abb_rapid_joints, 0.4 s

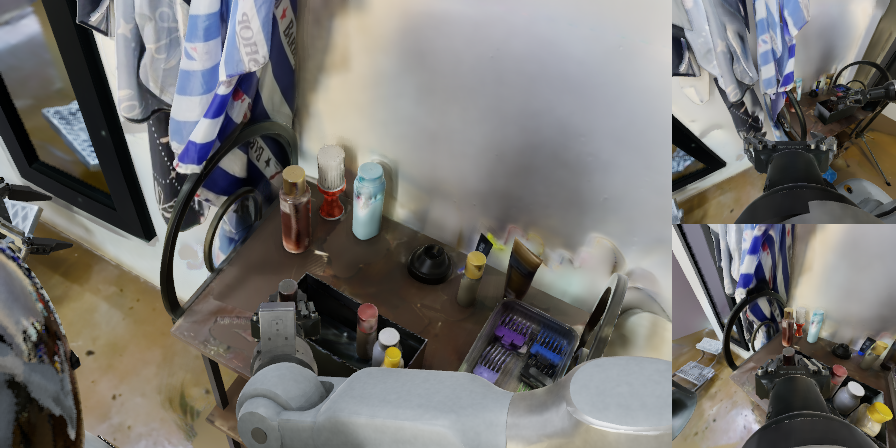R joints -155 -75 92 121 104 10 61, 434 153 144, 69 53 -50, 61 -79 0, 28. L joints 143 -53 -114 -122 -52 34 52, 300 458 233, 75 -31 -59, -39 -92 -3, 102. Camera 17 -229 947, 54 38 -75, 58 -82 0
T_ROB_R: MoveAbsJ [-155.3,-75.5,91.7,121.0,104.5,10.3,61.2], vmax, fine, tool0;
T_ROB_R: g_MoveTo 28.1;
T_ROB_L: MoveAbsJ [142.9,-52.6,-113.8,-122.3,-51.6,33.7,52.1], vmax, fine, tool0;
T_ROB_L: g_MoveTo 101.8;

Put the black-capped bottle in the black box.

T_ROB_R: MoveAbsJ [-157.1,-78.3,87.5,118.4,102.3,14.3,61.0], vmax, fine, tool0;
T_ROB_R: g_MoveTo 13.3;
